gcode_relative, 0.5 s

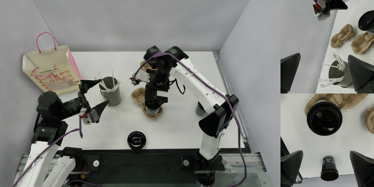R 281 -92 212, 6 18 -98, 100 -7 5, 95. L 227 157 303, 45 -89 -4, -53 -24 -82, 94. Camera -112 10 854, 52 -1 -86, 0 -100 1

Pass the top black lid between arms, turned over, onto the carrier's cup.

T1 G91 G1 X0.0 Y0.3 Z-0.2 A0.0 B0.0 C0.0 S95.0
T2 G91 G1 X0.0 Y0.0 Z0.0 A0.0 B0.0 C0.0 S94.7
